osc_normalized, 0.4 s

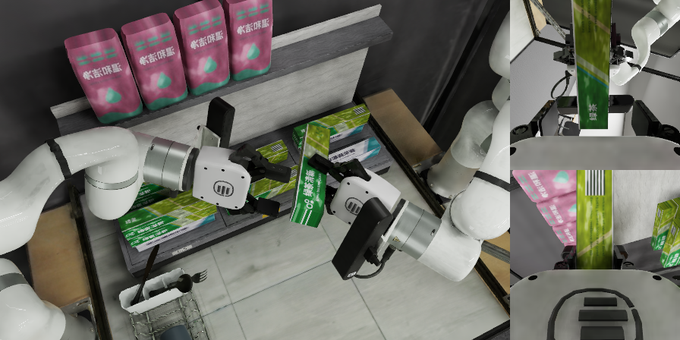R -9 -46 420, 86 50 0, -15 25 -96, 39. L -42 33 447, -59 -80 -11, 15 -24 96, 80. Camera -322 210 1070, 47 -21 -86, -40 -92 1

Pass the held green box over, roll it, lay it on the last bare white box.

[0.000, 0.001, -0.002, -0.200, -0.122, -0.002, 0.42, 0.068, 0.081, -0.037, 0.024, -0.094, -0.052, -0.64]
